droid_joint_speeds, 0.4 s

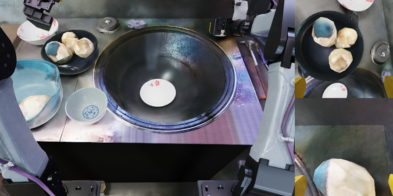R joints -14 142 102 5 -22 -6, 636 -321 50, 82 19 -53, 14 -98 -14, 93. L joints 2 112 113 -65 -12 -72, 466 279 230, 43 22 -88, 89 -27 37, 85. Camera -64 0 544, 57 1 -82, 0 -100 -1

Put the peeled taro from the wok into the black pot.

[0.00, 0.00, 0.00, 0.00, 0.00, 0.00, 0.00, 0.00, 0.00, 0.00, 0.00, 0.00, 0.00, 0.08]
